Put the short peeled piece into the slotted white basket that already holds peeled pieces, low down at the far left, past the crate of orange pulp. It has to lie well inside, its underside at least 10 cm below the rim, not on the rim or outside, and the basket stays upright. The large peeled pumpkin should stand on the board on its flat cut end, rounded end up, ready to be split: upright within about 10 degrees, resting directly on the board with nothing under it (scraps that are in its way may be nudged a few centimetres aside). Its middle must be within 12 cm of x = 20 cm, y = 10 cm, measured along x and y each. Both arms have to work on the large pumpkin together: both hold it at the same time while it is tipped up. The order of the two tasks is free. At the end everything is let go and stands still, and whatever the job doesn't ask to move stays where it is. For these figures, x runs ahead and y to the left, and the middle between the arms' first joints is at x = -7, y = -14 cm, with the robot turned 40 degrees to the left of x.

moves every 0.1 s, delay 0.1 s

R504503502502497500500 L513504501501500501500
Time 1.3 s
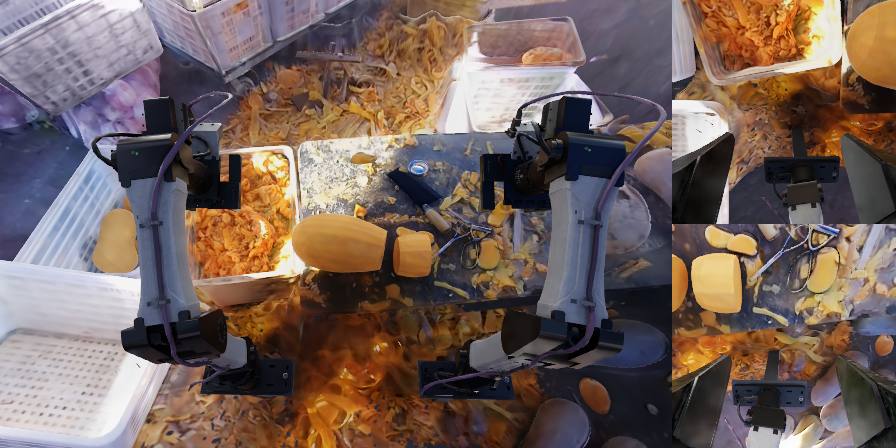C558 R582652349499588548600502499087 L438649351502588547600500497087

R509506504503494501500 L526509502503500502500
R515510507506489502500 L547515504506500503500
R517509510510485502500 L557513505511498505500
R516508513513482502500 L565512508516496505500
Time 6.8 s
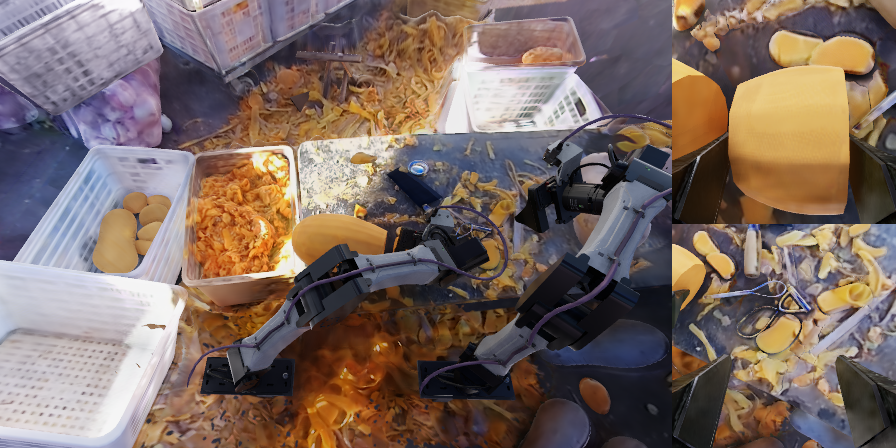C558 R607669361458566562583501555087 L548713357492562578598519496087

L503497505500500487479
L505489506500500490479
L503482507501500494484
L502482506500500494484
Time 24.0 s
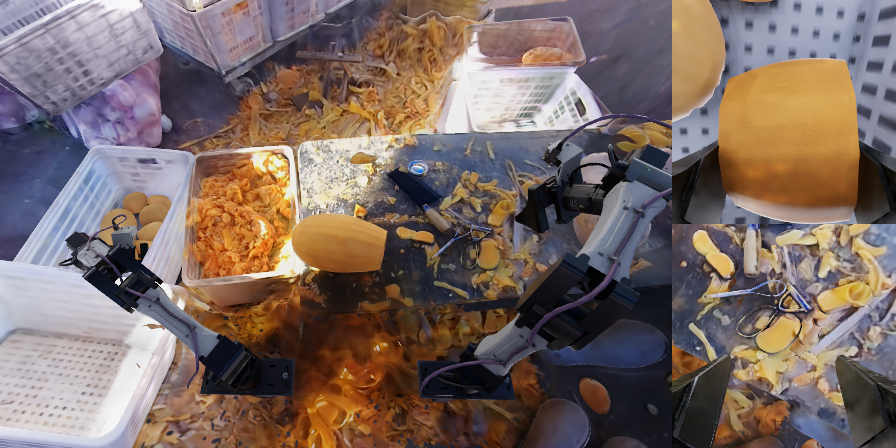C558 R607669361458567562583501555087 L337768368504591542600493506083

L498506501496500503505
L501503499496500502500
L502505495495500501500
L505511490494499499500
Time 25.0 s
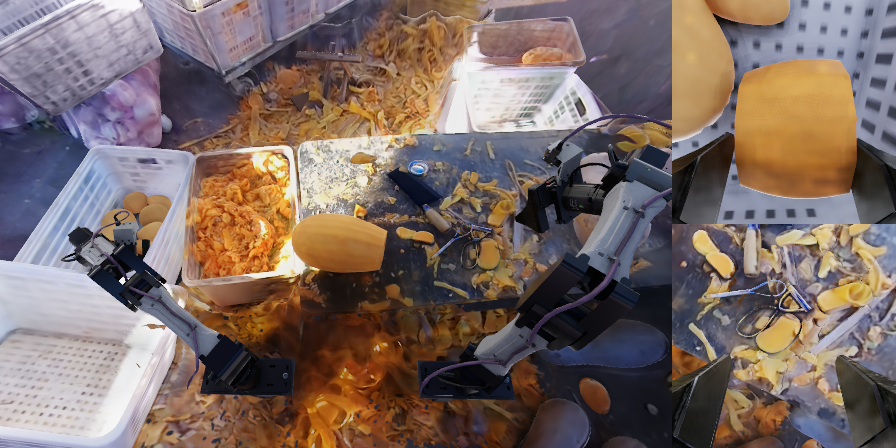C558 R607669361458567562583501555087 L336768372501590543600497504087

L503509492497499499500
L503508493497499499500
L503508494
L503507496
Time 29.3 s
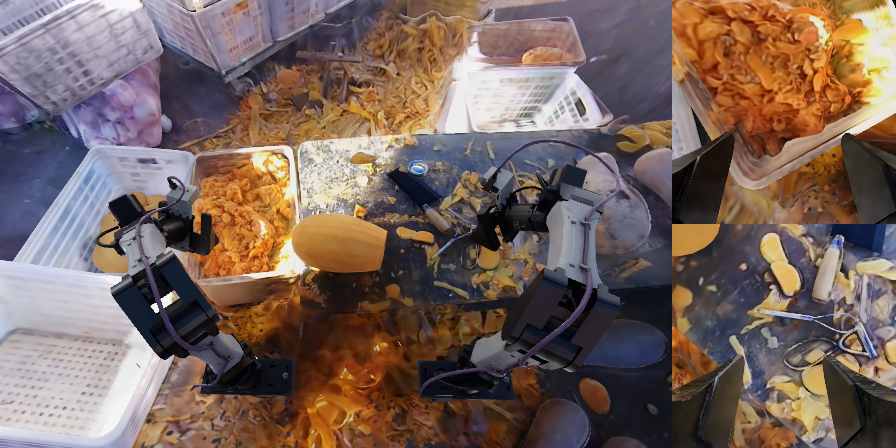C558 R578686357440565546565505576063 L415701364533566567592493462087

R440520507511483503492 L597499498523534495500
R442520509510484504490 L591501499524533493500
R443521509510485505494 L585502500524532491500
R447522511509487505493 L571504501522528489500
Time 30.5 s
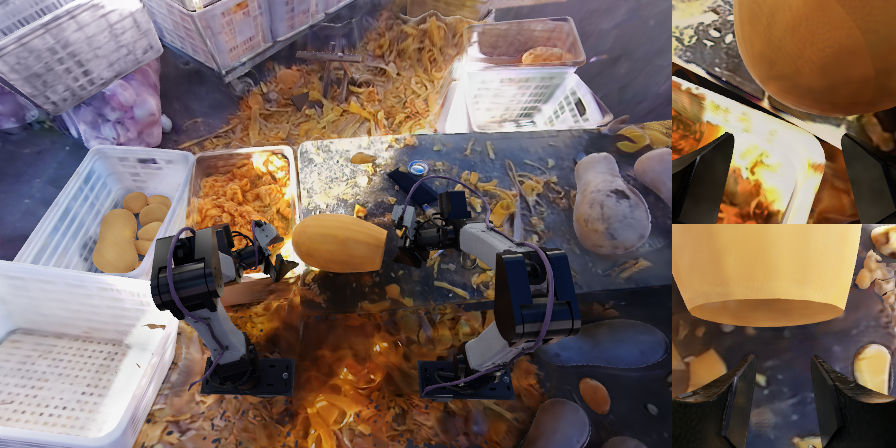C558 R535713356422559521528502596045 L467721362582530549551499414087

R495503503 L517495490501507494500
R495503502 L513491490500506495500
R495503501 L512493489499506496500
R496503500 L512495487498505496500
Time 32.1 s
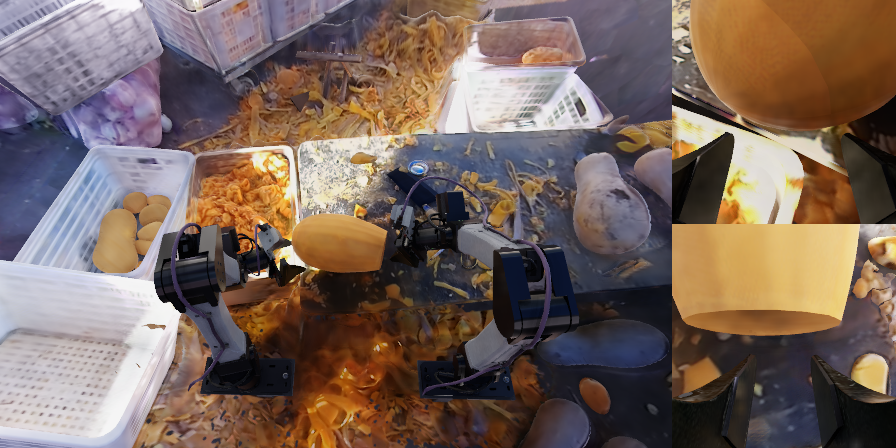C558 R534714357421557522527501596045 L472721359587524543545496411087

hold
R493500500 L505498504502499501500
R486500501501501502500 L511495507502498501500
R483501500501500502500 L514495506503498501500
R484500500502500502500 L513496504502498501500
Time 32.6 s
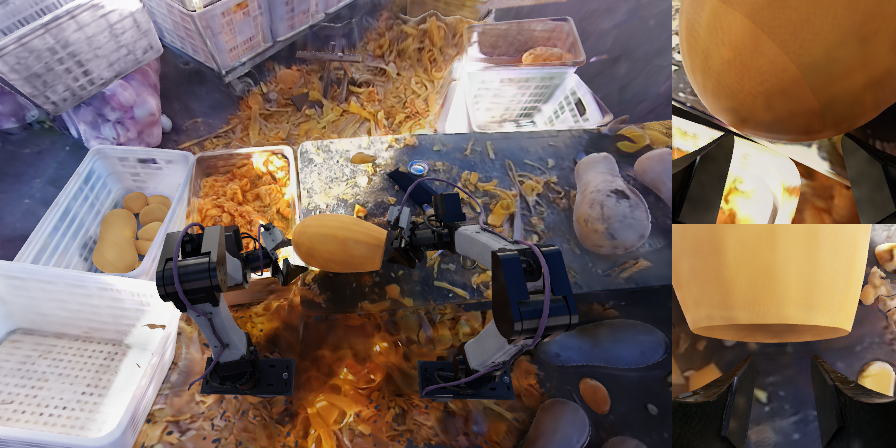C558 R531714356420556520526502597045 L475720359588524541543496410087

R485492505505498504500 L507494504504499500500
R485487508508497506500 L504491504505500499500
R485481510509495507500 L505488503507502498492
R481476511512493509500 L506485503509504498492
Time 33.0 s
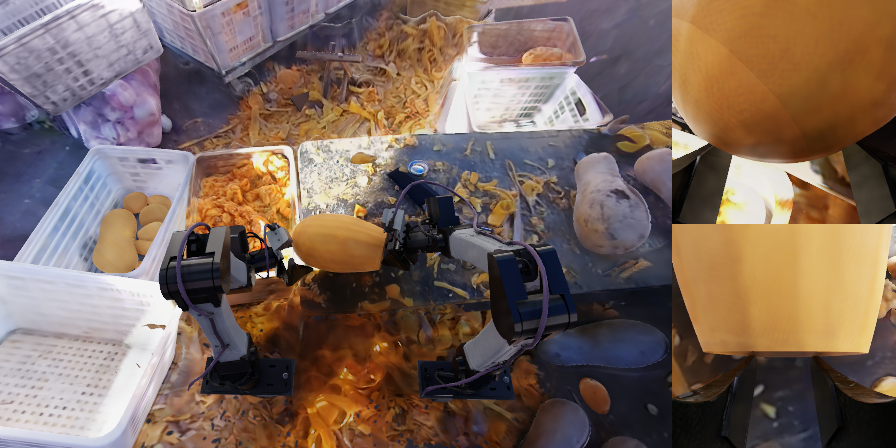C558 R528715355419555520525503597045 L477720359588524542544495410086

R477472512514491511500 L508482502510506498494
R473467512516489513500 L510480500511509497500
R471467513515489512500 L508481499511509497500
R469467514515488512500 L506481498510509497500
R466466515516487513500 L505481497510509496500
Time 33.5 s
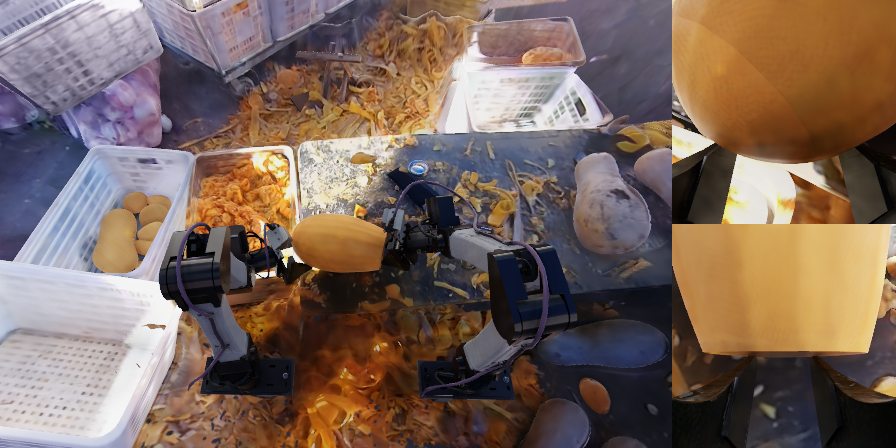C558 R528715355419555520526503597045 L477720359587525543545496411080

R463465515516486513500 L503480497510509496500
R461465516516485513500 L502480497511510496500
R460464516516484514500 L502480497511510496500
R500500500500500500500 L500500500500500500500
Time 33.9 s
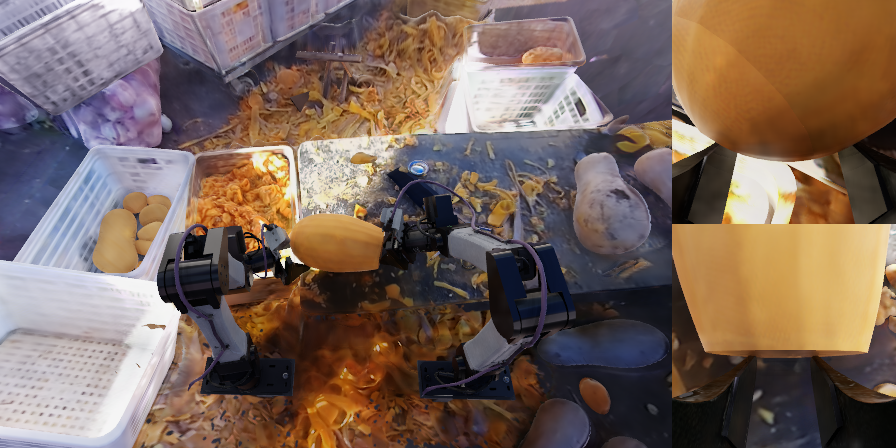C558 R527714355418554519524503597045 L475720359587525543545496411080

R500500500 L500500500
R504501498
R504501498
R503499500
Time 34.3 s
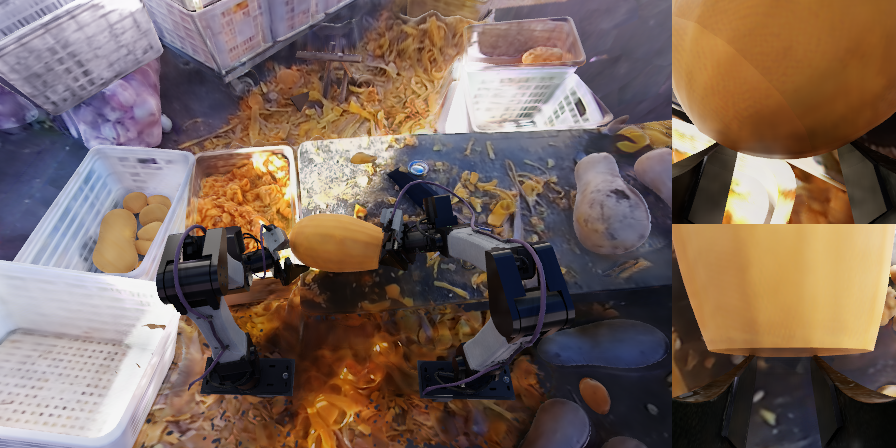C558 R526715355418554518524504597045 L475720358587525543545496411080

R502497501
R502497501
R503498504 L501499502502500500504
R504498506503500499500 L501499504503500501500
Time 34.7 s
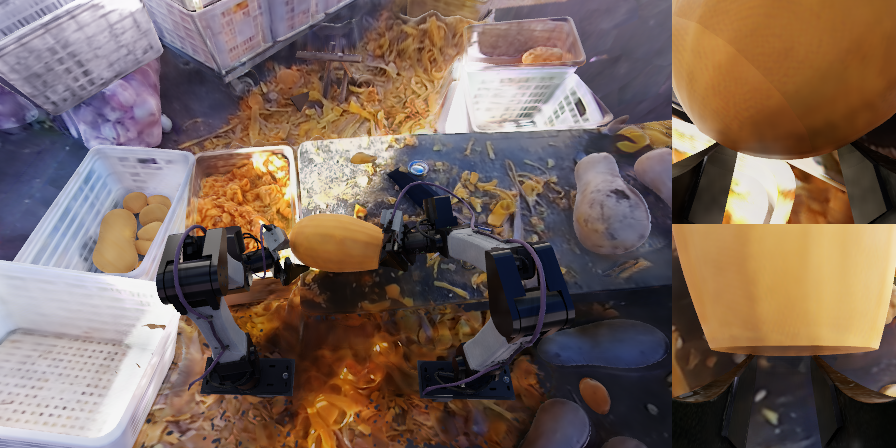C558 R526715354418554518523504597045 L475720358587525543545495411080

R503498507504500499500 L501499504504500501507
R503497508504500499500 L501499504505500501500
R497491510506498502500 L502495504506502500500
R492486511508497505500 L504491503507504499500
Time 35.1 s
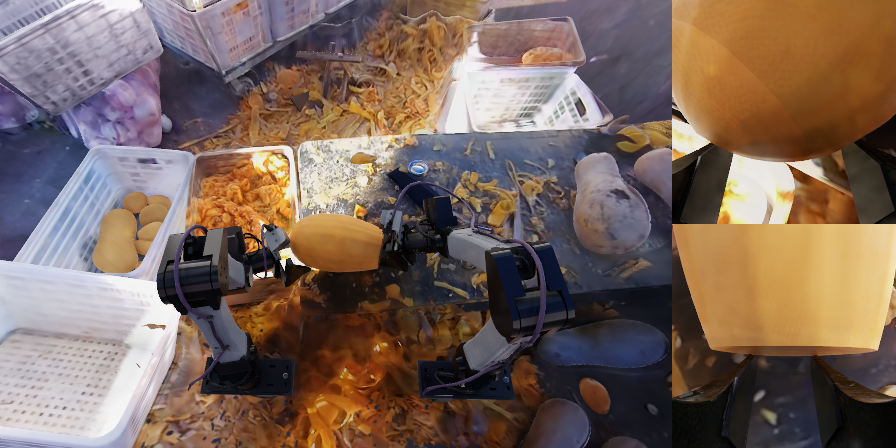C558 R526715354418554518523503597045 L475720358587525543545496411086

R487480513510495507500 L505488503509506498493
R484476514512494508500 L507485503510507497493
R481472515513492510500 L508482502511508497494
R477467516515491512500 L511479500512511496500
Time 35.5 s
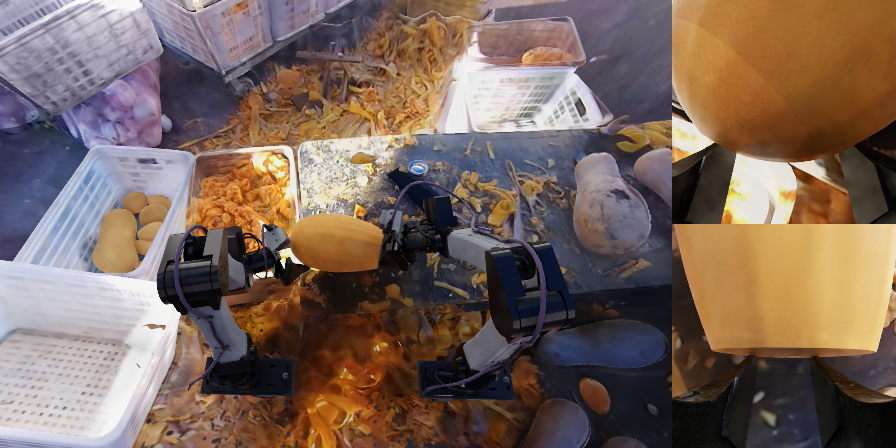C558 R526715354417553517522503597045 L475720359586525544546496411081

R475468516515490512500 L509480499512511496500
R473468517515489511500 L507481498511511495500
R471467517515488512500 L505480498511511495500
R468466518515487512500 L504479497512511495500
R465465517516486513500 L503479498512511495500
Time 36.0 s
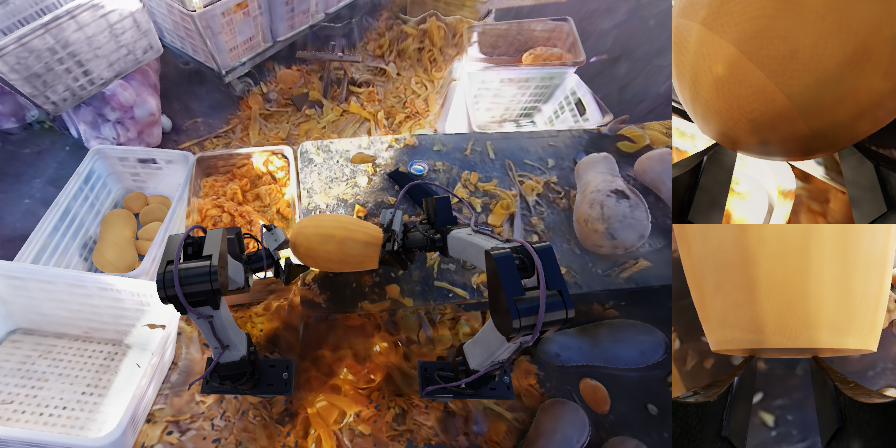C558 R526715355417553517522502598045 L475720358586525544546496411080

R463465517516485513500 L502479498512511495500
R462465516516485513500 L502479498512511495500
R461466516515485513500 L502478498511511495500
R461467515515485512500 L502478498511511495500
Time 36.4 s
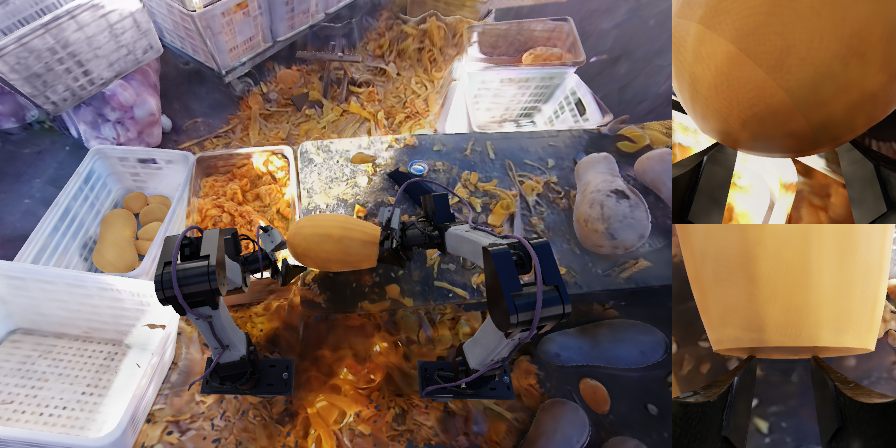C558 R524714356416552516519502598045 L473720358586524544546496411080

R461467515515485512500 L502478498511512495500
R500500500500500500500 L500500500500500500500
R500500500500500500500 L500500500500500500500
R500501498 L502498500
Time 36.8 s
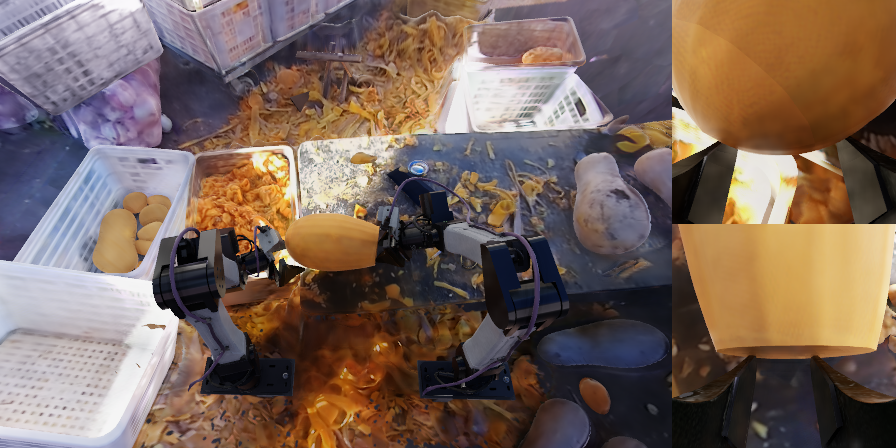C558 R524714356415551514518503598045 L472719357587524543545496411080

L502497500
R499498502 L502497500
R499498502 L502497500
R500499506502500498500 L502498503503501500504
R501500509502500496500 L502498506504501501500
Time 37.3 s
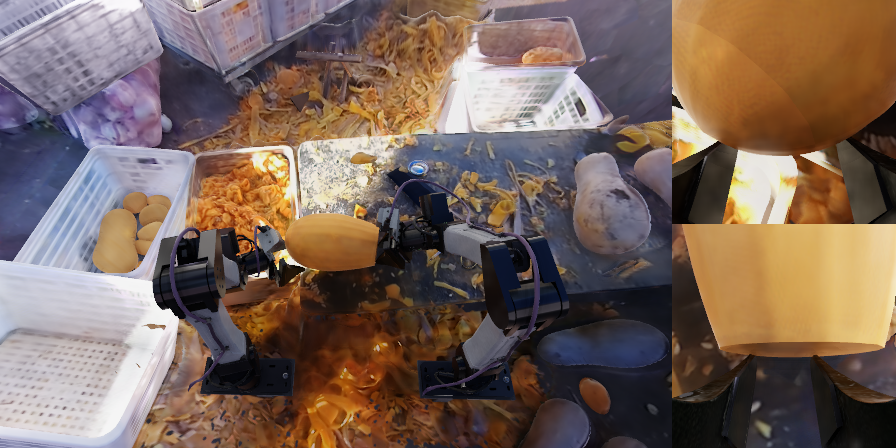C558 R524715355416552514518503598045 L472719357587524543546495411080

R501499513503500496500 L502499507505501501506
R501498516504500496500 L502499507505502501500
R495492516506498499500 L503495506506504499500
R489486516508496503500 L505491505508505498500
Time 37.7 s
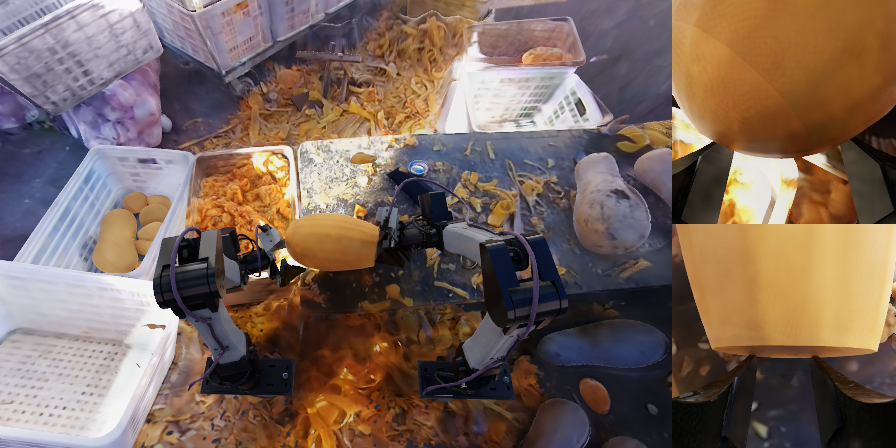C558 R524715356416553514518503598045 L472719358586525544546496411086

R484481516510494506500 L507488505509507497493
R479476517512492508500 L508485504510508497493
R475472517514490510500 L509483503512510496495
R471467517515489512500 L512480501512512495500
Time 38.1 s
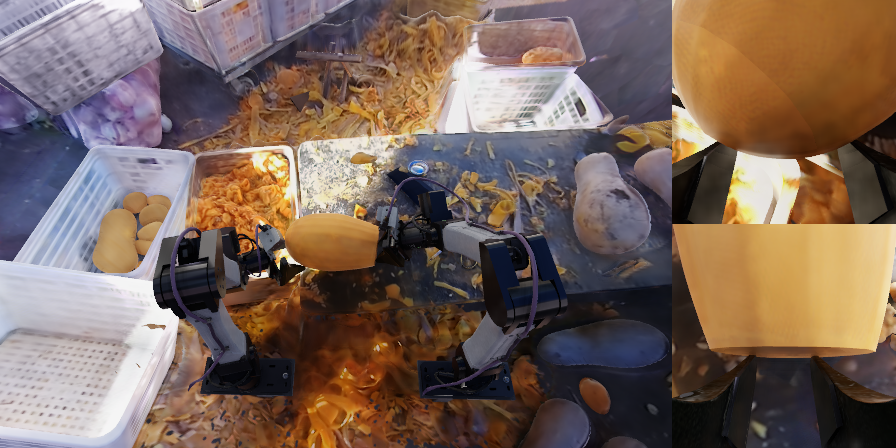C558 R524715357416553514518503598045 L472719358586525544547496412080

R469467517515488512500 L510480500512512495500
R467468517515488511500 L508481500512512495500
R464467518515486512500 L506480499512512494500
R461466517516485513500 L505479499512512494500
R459465516516485513500 L505478499511512493500
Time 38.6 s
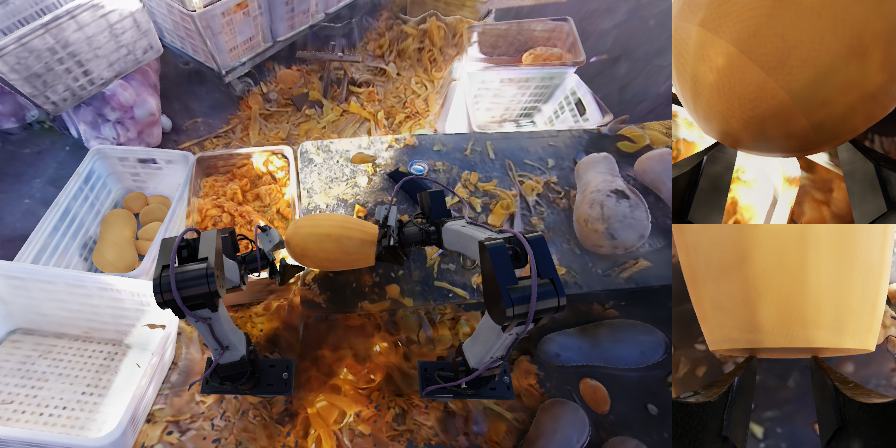C558 R523715358416553513517503598044 L471719358586525544547497412080

R458465515516485514500 L505478498511513493500
R458466514515484514500 L505477498511513493500
R500500500500500500500 L500500500500500500500
R500500500 L500500500500500500500
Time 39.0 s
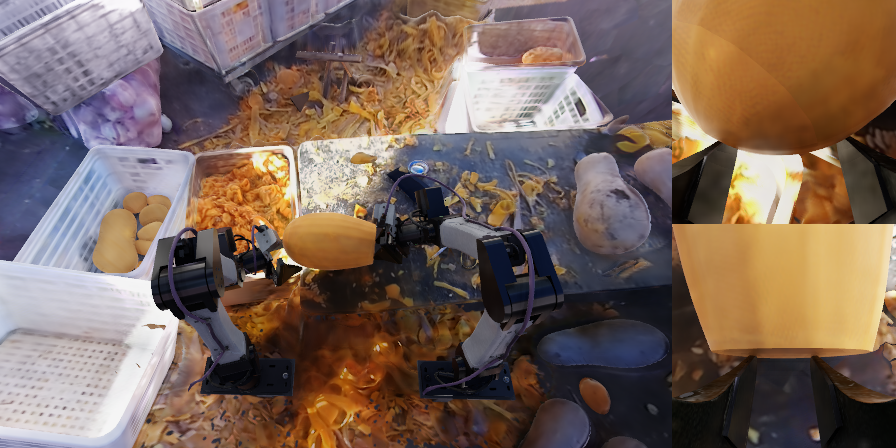C558 R522714358416553512516502599044 L470719358587525543545497411080

R503500498
R503499500
R503498500
R502498501
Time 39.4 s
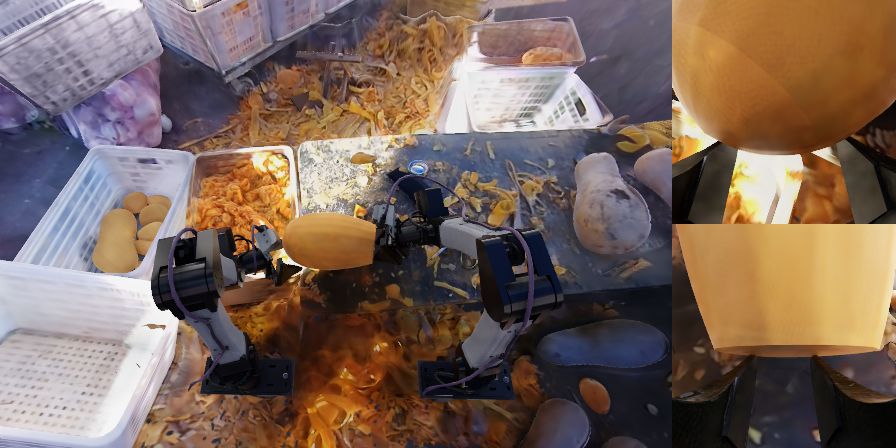C558 R522715358416553512516503599044 L470720358586525544546497411080

R502498501
R503499504502500499500 L501498503502501500504
R504500507 L502498506503501501500
R503499509503500499500 L502498507503501501506
R502499510 L502498508504501500500
R496493511504498502500 L504494506505503499500
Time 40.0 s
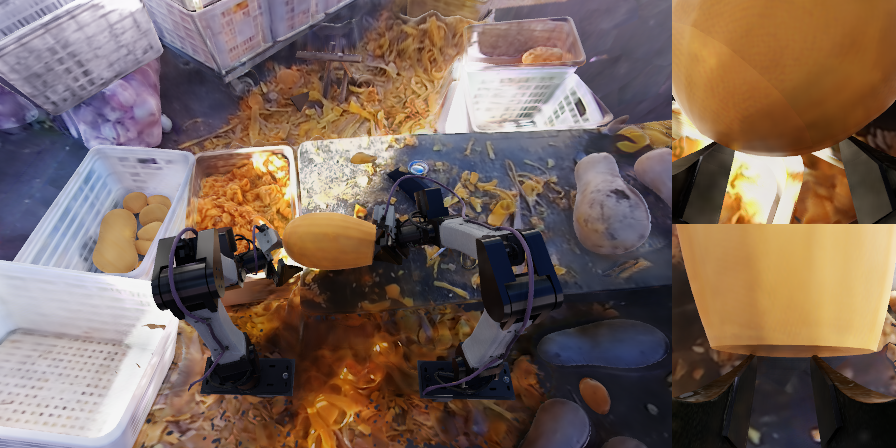C558 R522715358416553512515502599044 L470720358586525544546497411085

R490487512506496505500 L506490505507505498500
R486482513508494507500 L507487504508507497493
R482477514510493509500 L509483504510508496493
R478472515511492511500 L510480503511510495494
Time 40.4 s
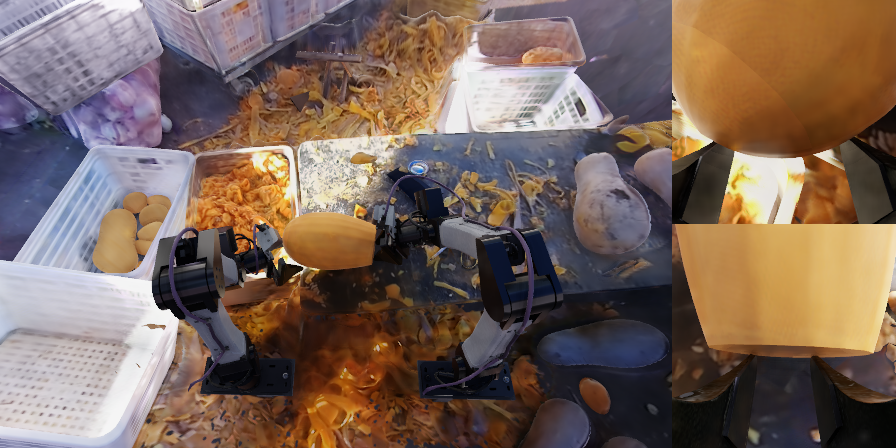C558 R522715358416553512515502599044 L470720359586526544547497412083

R474468514513490513500 L512477501512512494500
R473468514513490513500 L511478501512512494500
R472469515513489513500 L510478500512512494500
R469467515513489513500 L509477500512512493500
R467466515513488514500 L508476499512512493500
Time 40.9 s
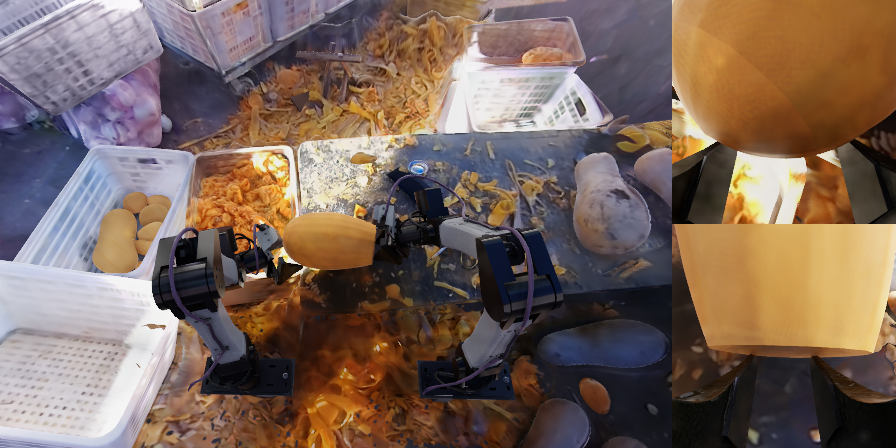C558 R522715358416553512515502599044 L470720359586526545547497412080

R465466515514487514500 L508476499512513493500
R463465515514486514500 L507475500513513493500
R462465513514486514500 L506475501513512493500
R461465512514486514500 L506475501513512493500
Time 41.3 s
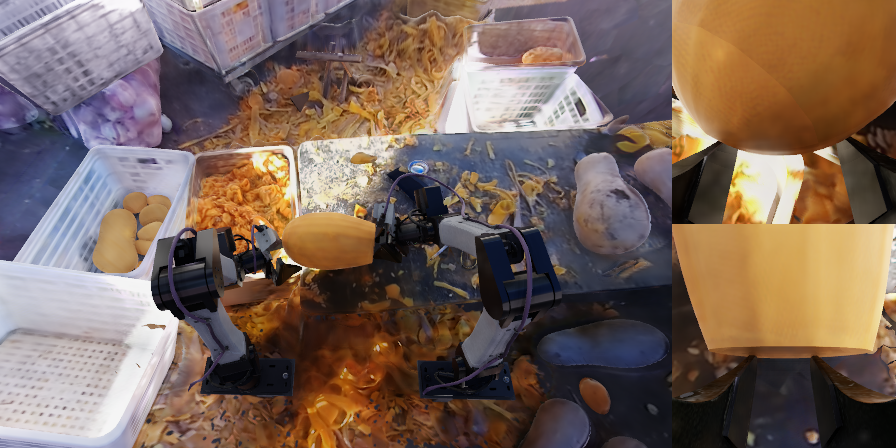C558 R522715359416553512515502599044 L470720358586525544546496411080

R460466511514485514500 L505475501513511493500
R460466511513485514500 L505475501512511493500
R460467511513485514500 L505474501512511493500
R460468510513485514500 L505474501512511493500
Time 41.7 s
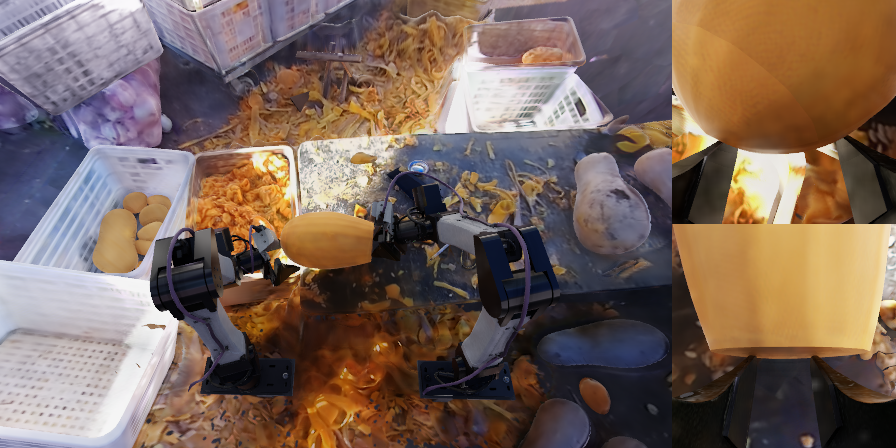C558 R521714360415552511513501599044 L468720358586525544546497411080

R460468509513485514500 L505474500512511492500
R459469508512485514500 L505474500512510492500
R459469507512485514500 L505474500511510492500
R459470507512485514500 L505474500511510492500
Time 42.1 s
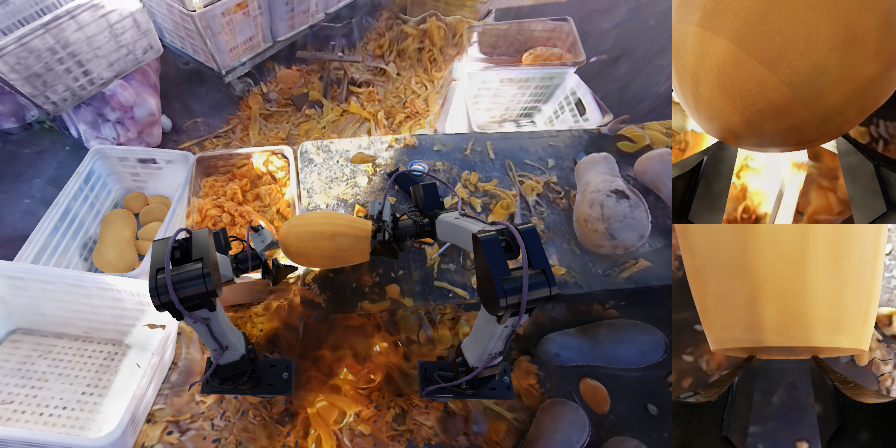C558 R520713361415552510512500599044 L467720358587525544546497411080

R459471506512485513500 L506474500511510492500
R458471506511485513500 L505474500511510491500
R500500500500500500500 L500500500500500500500
R500500500500500500500 L500500500
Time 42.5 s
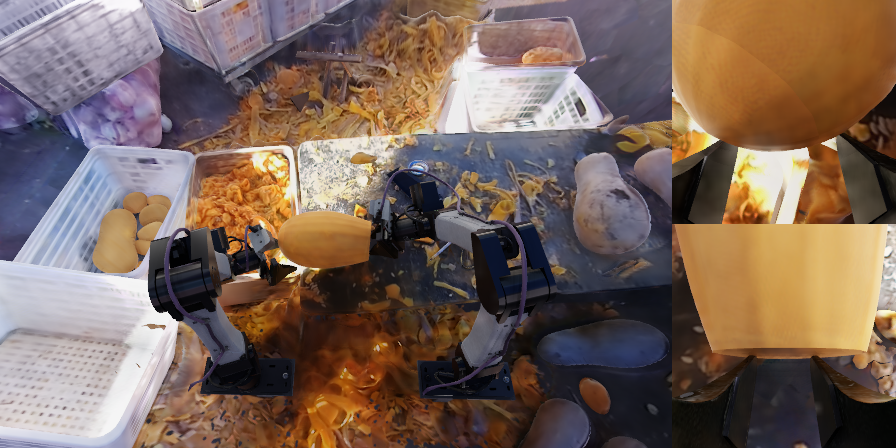C558 R519713362415551510511500599044 L466719358587524543545498411080

R504501497 L501498500
R504499498 L501498500
R503498499 L501498500
R501498500 L502498500
